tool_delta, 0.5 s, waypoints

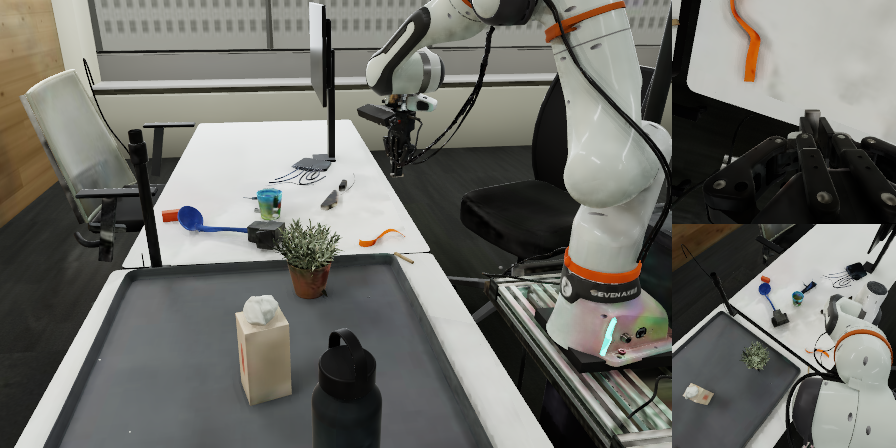R 165 445 1375, -3 100 -1, -43 0 90, 13. Camera 593, 0 40 92, 100 0 0

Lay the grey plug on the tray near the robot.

R679423492504504469487
